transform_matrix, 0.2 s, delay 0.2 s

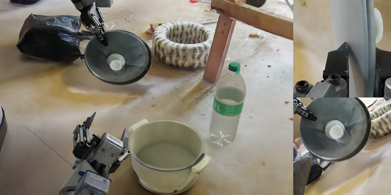R 360 -123 257, 30 95 3, 83 -24 -51, 75. L 373 201 289, 41 -12 -90, -26 -97 2, 14. Camera 359 -701 721, 12 81 -57, 99 -14 0
right matrix: 0.475 0.828 0.299 0.360 -0.177 -0.243 0.954 -0.123 0.862 -0.506 0.031 0.257; gripper: 0.075
left matrix: 0.873 -0.255 0.415 0.373 -0.223 -0.967 -0.125 0.201 0.433 0.016 -0.901 0.289; gripper: 0.014

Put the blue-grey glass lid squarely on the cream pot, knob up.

right matrix: 0.556 0.783 0.279 0.368 -0.249 -0.164 0.955 -0.095 0.793 -0.600 0.104 0.266
left matrix: 0.959 -0.077 0.273 0.374 0.008 -0.954 -0.300 0.077 0.284 0.290 -0.914 0.314; gripper: 0.000
